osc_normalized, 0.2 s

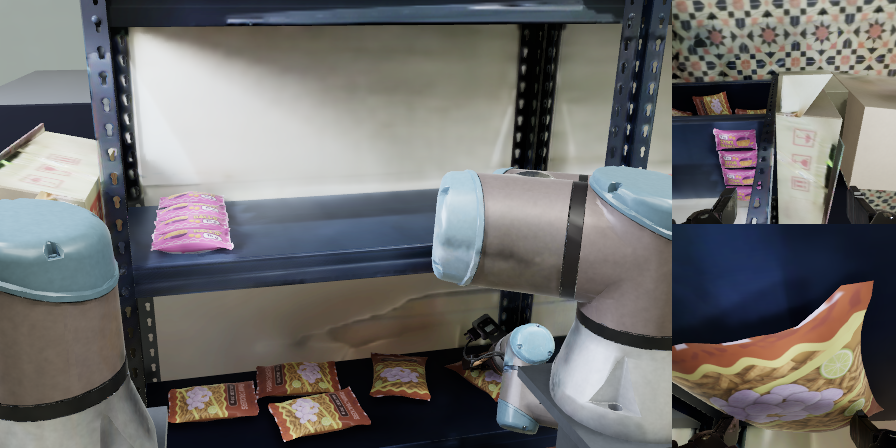R 730 -476 34, 79 -12 -61, 14 99 -1, 88. L 371 327 834, 45 0 -89, 2 100 1, 87. Camera -526 140 820, 93 -19 -31, -20 -98 0

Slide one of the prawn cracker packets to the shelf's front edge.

[-0.174, -0.052, 0.001, 0.007, -0.001, -0.161, -1.00, 0.000, 0.000, 0.000, 0.000, 0.000, 0.000, -1.00]
